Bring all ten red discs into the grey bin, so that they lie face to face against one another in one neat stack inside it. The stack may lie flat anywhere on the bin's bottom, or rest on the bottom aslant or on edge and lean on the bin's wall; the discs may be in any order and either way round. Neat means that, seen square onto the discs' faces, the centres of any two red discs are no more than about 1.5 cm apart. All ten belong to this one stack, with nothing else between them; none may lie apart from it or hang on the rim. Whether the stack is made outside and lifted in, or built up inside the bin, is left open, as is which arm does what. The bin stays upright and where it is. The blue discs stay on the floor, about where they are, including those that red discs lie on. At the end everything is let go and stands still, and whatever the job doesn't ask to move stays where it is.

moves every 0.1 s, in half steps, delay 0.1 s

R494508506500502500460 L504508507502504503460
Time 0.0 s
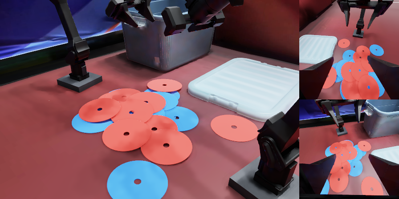C529 R518551430456564563582501557086 L496549456562564454441499419086

R488516512499504498460 L506518513504506507460
R473538525500508496460 L514536527510514513460
R463552536500512496476 L520550537513518518476
R453572550499516494500 L530566550519526524500
R448580557498518492500 L537578553521530527500
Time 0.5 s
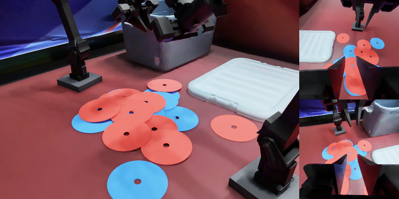C529 R512560436461566565585499552027 L500557463550573453433497426027

R446588565499520491500 L548584555522530529500
R448592569499520491500 L552588555523532530500
R452594571499520491500 L559586555522530529500
R457592575498518492500 L563586553519528528500
R465590577499516494500 L563584550517526525500
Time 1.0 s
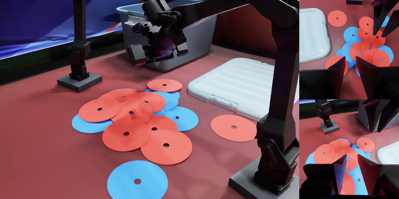C529 R500583452478569569592492538027 L512579477516590459417490445025

R470588579499516494500 L562582549518524522500
R480582580499514494500 L560582548516520518500
R489576582500514496500 L555582548513518518500
R500568584500512496500 L546578549511514514500
R506566583500510496500 L541576548509512511500
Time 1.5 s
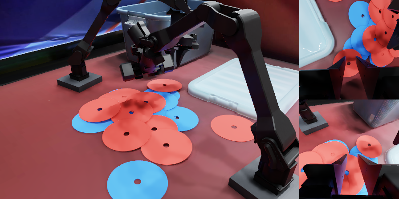C529 R495605472490571570596488526027 L526601489493595470411480459025

R511554580501506497500 L529572548507510508500
R518550576501504497500 L524570547505508504500
R519538566 L513560544502504503500
R518530557499502498500 L508550537
R514520538 L504534526
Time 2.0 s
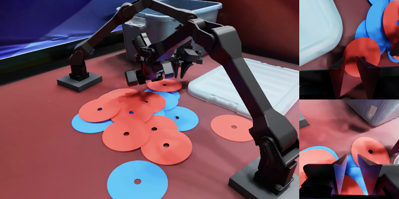C529 R499618490496572570597486521027 L531618500485595474410476464025

R508512525 L501524518
R505508511 L502510508
R503500505
hold
hold
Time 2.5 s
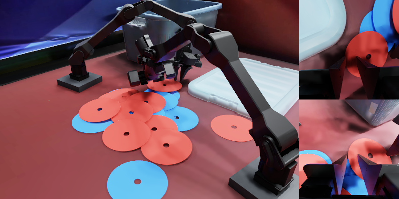C529 R501621494496572569597485521027 L531622503485595474410476464025

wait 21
R500504500502502499500 L502500503503500501500
R497508499 L507498503
R498510501502500496500 L508500505502500496500
R500508500 L505500504
R501508502 L501504502
R500510500 L503508501
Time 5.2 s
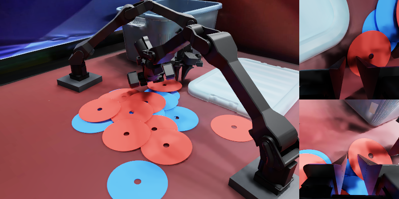C529 R500622495497571570597484520027 L533622504487596475409479464025

R502510499 L500510500
R500510500 L498510501
R500508500 L498508501
R500504500 L499506498
R500504500 L499506498
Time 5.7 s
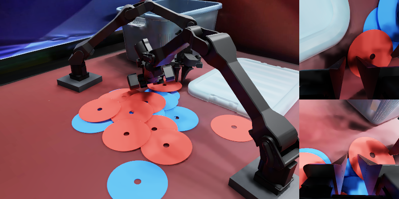C529 R500624495497571570597484520027 L533624504487596475409478464025

R501506502 L500506500
R500508500 L500508500
R500508500 L500508500
R500508500 L498508501
R502506499 L498504501
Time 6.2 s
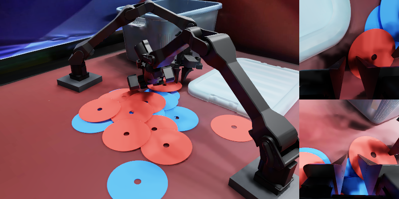C529 R500625495497571570597484520027 L533625504487596475409478464025

R500500500 L500500500
L500500500
hold
hold
hold
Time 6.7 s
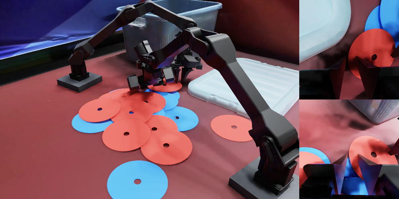C529 R500626495497571570597484520027 L533626504487596475409478464025

R503504501 L497502499
R501506502
R504504502 L497502499
R505502501 L493502497
R507502500 L492500498
R509502499 L491502496
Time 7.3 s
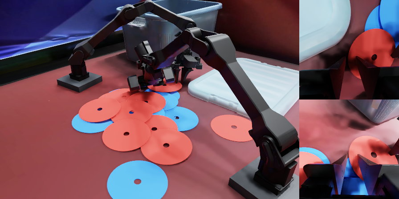C529 R501626495497571571597484520027 L533626504488596475409479464025

R513502502 L488500496
R514500503 L485500495
R515500502 L484496493
R515498502 L486494492
R516484504 L490482495
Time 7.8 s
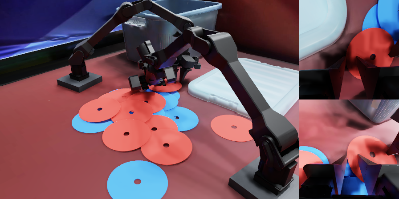C529 R501626494495571570596485522027 L531625504489596476409481464026

R515474505 L492472495
R513470506 L495470496
R515472505 L494474494
R515484505 L497486495
R515496505 L495494496
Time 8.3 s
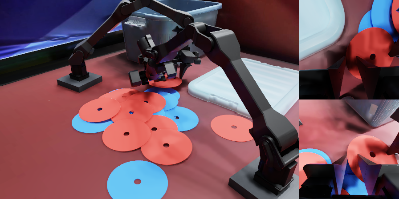C529 R501620494494571570596485523027 L531620504489597476409481464026

R515500505 L495498496
R512500504 L495500496
R512500504 L495500496
R513500506 L495500496
R513500506 L495502496
R512502504 L495500496
R515502505 L495500496
R512502504 L495500496
R512492504 L495492496
R513484506 L495484496
R522474498501498497500 L503476493498494501500
R537472492501492495500 L512470493498488501500
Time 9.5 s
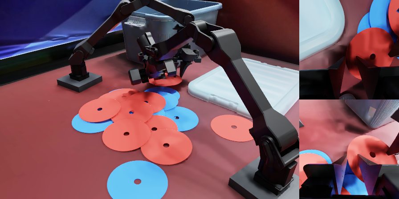C529 R502618494494571570596485523027 L531617504489597476409481463026

R559480478503480489500 L529478490498474501500
R574488467503470486500 L542488488497464499500
R588496461507462484500 L548496487496452500500
R596498461509460483500 L551498488496448500500
R597498467510456482500 L545498494496444498500
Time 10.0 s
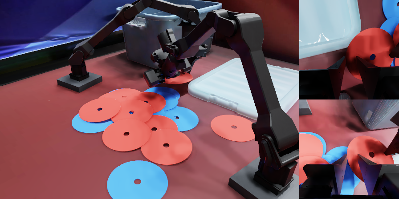C529 R515614486482571568586477546027 L541614503498597474423482438026

R594496474513454483500 L539498495496444498500
R584496484514456485500 L529502499496446498500
R577498493515458486500 L522504501495446499500
R566500500514462489500 L514510501496454500500
R559502504514466492500 L512510500497460499500
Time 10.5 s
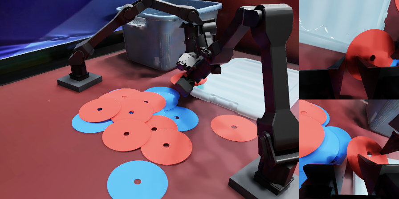C529 R535615479462568563558465574027 L550614506513597477461484409026

R534500503510478494500 L504508500497476499500
R518498499509488495500 L502508503497486499500
R502496492506498499500 L502504508
R494494487 L506500513
R493496488 L505498511
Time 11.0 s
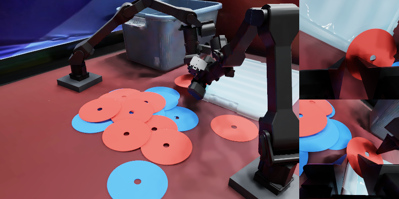C529 R541615478456565562547458578027 L551617508516596478477482404026

R495500491 L503498510
R498500497 L502498503
hold
hold
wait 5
R505496492497502499523 L499492487499502498500
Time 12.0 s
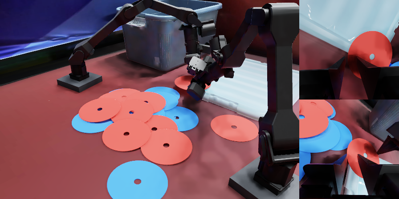C529 R540615477456564562547457577027 L552617509516596478477482404026

R510490485496504500523 L500484477500506496500
R520492467492510502513 L500478451498512492500
R529498455491514505500 L500478430497516488500
R543506439485520507500 L499480405497522483500
R551508429482524509500 L497482392496526481500
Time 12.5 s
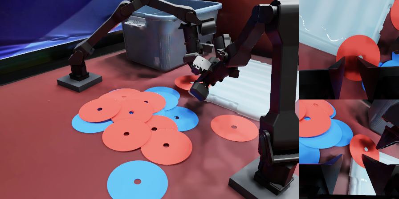C529 R544613470459567562554462576050 L551612498520595475467482407026

R559512420480526510500 L495488384496530479500
R562514418478528511500 L495490379495532477500
R565516418477530509500 L496498378496534474500
R566514420476532510500 L495500377496536474500
R567516422476534510500 L495508377494536475500
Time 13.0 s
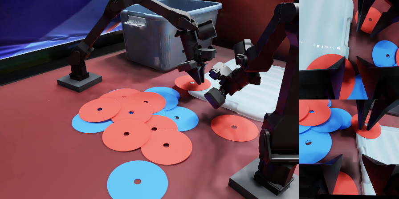C529 R560616450469575558573480565050 L550610468530588464440488421026

R565516426477534512500 L498510377494536475500
R561516435477532512500 L503518381496534474500
R560518440475532513500 L505522385496534474500
R553516449477530512500 L507526388495532477500
R547514458478530511500 L510524393495532477500
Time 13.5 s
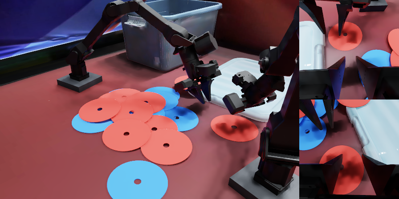C529 R575619433477584550590499543050 L550614438535579450418501443026

R537512468482526509500 L512524408496526481500
R529512475484522508500 L513520424497522483500
R519508486489514505500 L511514449498514489500
R511506491492508502500 L508510467500510493500
R505502497 L505504485
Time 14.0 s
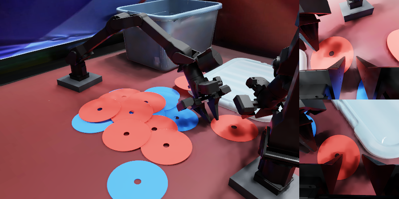C529 R583622426480589542596510525050 L552620419535573441409511460026

L502500496
hold
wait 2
R500504500 L503504501
R502508499 L502506499
R502510499 L502506499499500498500
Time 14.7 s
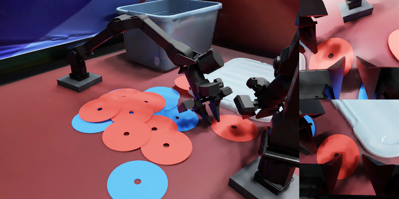C529 R583622426481589541597510524050 L552621418534573441409512461026

R501510497501500497500 L502506499
R502508499 L501506497501500497500
R499508498 L501504497
R502506499 L502504499
R501508497499500498500 L502506499501500497500
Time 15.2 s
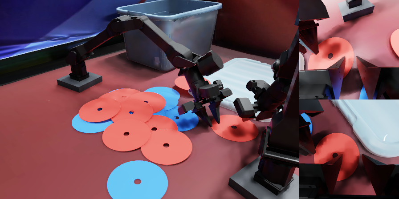C529 R584624425482589542597509524050 L553622418535572441409513461026

R503508498 L502506496
R501508497501500497500 L502506499
R499508498 L502506499
R499508498 L502504499
R500508500 L500508500
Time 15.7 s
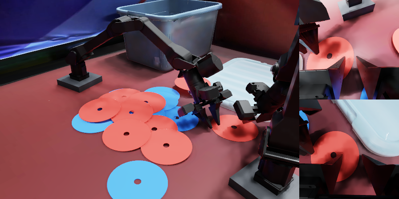C529 R584626425483589542597507523050 L553624418536572441409514461026

R501508497 L500506500
R499508498 L500508500
R500508500 L500508500
R500500500 L500500500
R500500500 L500500500
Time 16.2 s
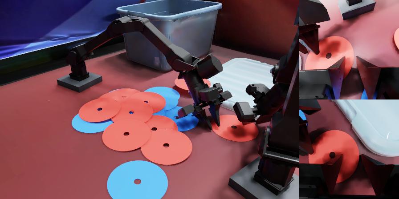C529 R584627425483589542597507523049 L553624418536572441409514461026

R500500500
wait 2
R497500499 L500504500
R496502498 L503508501
R495502499 L504508502
R495500499 L507502503
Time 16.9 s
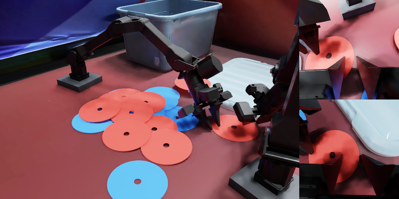C529 R584627425484589542597507523049 L553624418536572440409514461026

R492502498 L508504505
R491502496 L507504503
R487500494 L510504505
R482498494 L514502508
R485496495 L512502509
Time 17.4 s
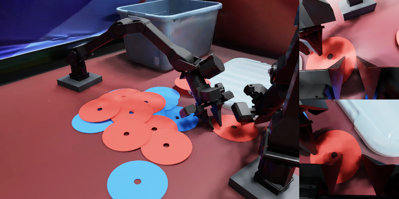C529 R583627425484589542597506523049 L555624418536571440408513462026

R488494496 L511498507
R489482497 L511484507
R491474496 L510474508
R493472497 L509468506
R493478497 L509464506
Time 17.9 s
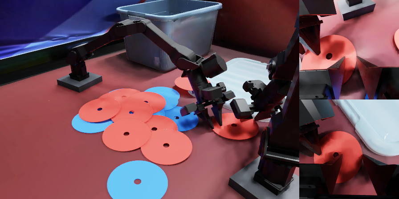C529 R582623424486589543597505522050 L555623418533573440408511463026

R493488497 L511476507
R493496497 L511486507
R493500497 L511490507
R495500499 L511492507
R495502499 L511492507
R495500499 L510494508
R495502499 L510492508
R493502497 L510492508
R495500499 L510492508
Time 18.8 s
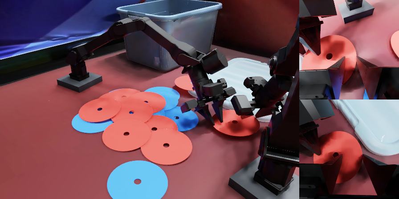C529 R582621425486589543597505522050 L555620418533573440408511463026

R493502497 L511492507
R493500497 L510490505
R493502497 L511492507
R495502499 L510494508
R495500499 L510490508
R493502497 L510494508
R495502499 L511492507
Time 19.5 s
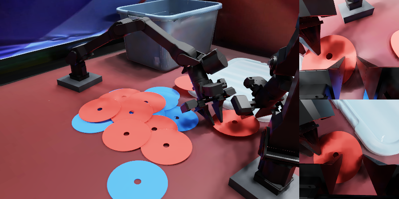C529 R582621425486589543597505522050 L555621418533573440408511463026

R485490507 L500484516499496494500
R474480516 L492474526499496491500
R457468540501494502500 L473464544501494490500
R443462556502492503500 L460458562500492488500
R434468580500492504500 L451464586501490486500
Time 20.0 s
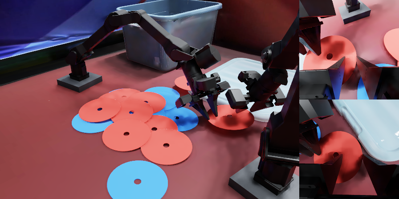C529 R577616430485589543597505524050 L550616423536571440409515462026

R431476595500492504500 L449472601502490485500
R432486611502490503500 L452484618506490482500
R437494620503488505500 L456492625509490483500
R441498627503488505500 L461496629510488485500
R442496629500488504500 L464494629511488487500
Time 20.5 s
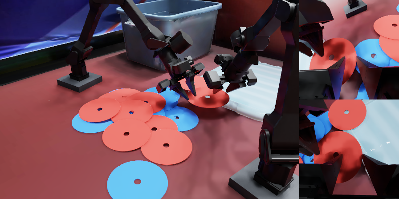C529 R563613457481588543595506531050 L536611448548568445414526457026

R446494624500486504500 L467494627514488489500
R450496619502486503500 L472492624514488489500
R464502603502490503500 L485498610513488490500
R473508591502490503500 L495504596512490493500
R491516566500492504500 L512508570509494495500
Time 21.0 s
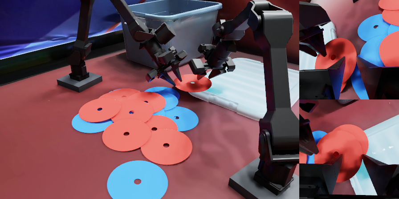C529 R555613487476587543592507538050 L528612477557570456419536453026

R502522546499494503500 L525510553504496495500
R507520526 L524512532
R508518516 L519510519
R507512512 L502504503
R511506510 L490498495
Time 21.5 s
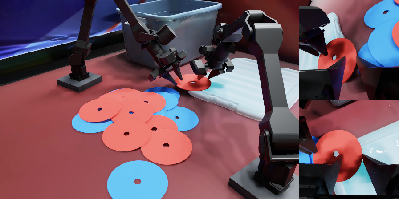C529 R558618497474587542591508540050 L531616486559570459421539453026

R511500507 L488498491
R513498506 L488498491
R508502505 L492498495
hold
hold
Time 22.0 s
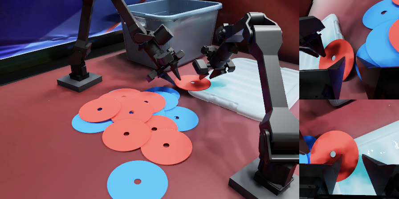C529 R560619498472587541591510541050 L529615485560569460422541453026

hold
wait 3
R500492500 L500492500
R500486500 L502486499
R490478495 L490478495
R478472487 L479476489501502502500
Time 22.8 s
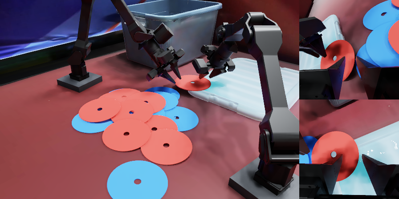C529 R559618498472587541591510541050 L529613485561569461422541452026

R454480474500502500500 L452484478500504504500
R436490464500504500500 L432494469499506505500
R412498451500506500494 L406504457500506507500
R394494445500508500494 L394506449501508509500
R383496438501508497495 L379506443502508511500
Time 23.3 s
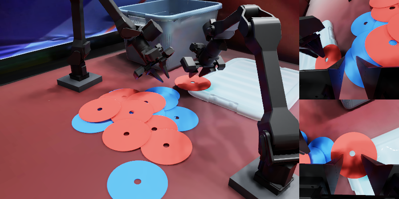C529 R544614490473587542592509539043 L513610478556571458419538456026

R378496434501508497500 L373506441502510511500
R374496431502510499495 L367508438502510511500
R370496429500510500500 L364508437502510511500
R371496431499510498494 L364508437502510511500
R370496429501508497500 L367506438503510510500
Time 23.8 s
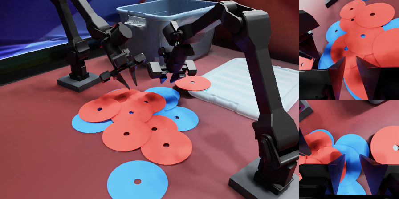C529 R512612474479587544594507533037 L480611462546577455412532464026

R374498431502508499494 L369508439505510511500
R378500434502508499500 L372510439505510511500
R388508439502508499500 L383518447503508510500
R398516443502508499500 L392524449504510507500
R416522455502506499495 L417528459503506505500
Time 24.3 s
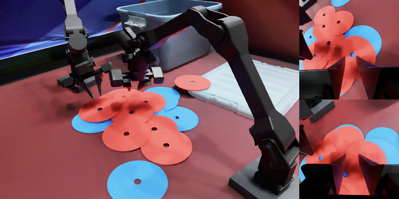C529 R482613457483587547596504527031 L449614449536582456407526473026

R436524464501504497495 L433528466503506505500
R463516481 L460520480
R479508489 L479510489
R493504497 L495504496
hold
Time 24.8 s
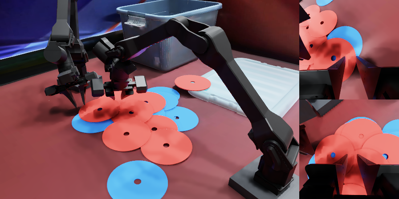C529 R470617451486587548597502524023 L437619443533584457406525477026

hold
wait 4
R500502500 L499502498
R500504500499502503500 L499506498
R500506500 L498508501
R500508500 L498510501
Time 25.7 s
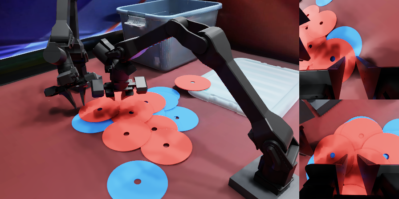C529 R470618451486587548597503523023 L437619443533584456406525477026

R497506499 L498510501
R497506499 L498508501
R499508498 L499510503
R500506500 L499510503501500502500
R500508500 L498510501
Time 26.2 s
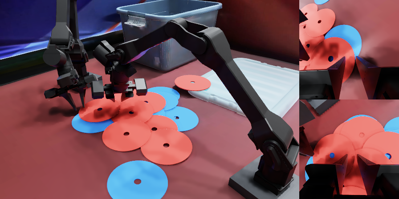C529 R470620451486587548597503523023 L437621443533584456406525477026

R500508500 L498510501
R499508498 L498510501
R499510498 L499510503
R497508499 L499510503
R499506498 L498508501
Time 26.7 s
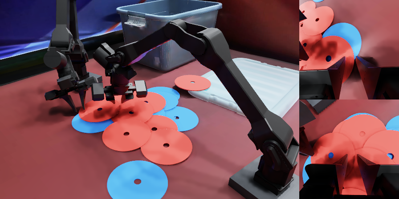C529 R470622451486587548597503523023 L436623443532584456406525477026

R499506498 L498508501
R499508498 L499508503
R500506500 L501508502
R500508500 L501508502
R500500500 L500500500
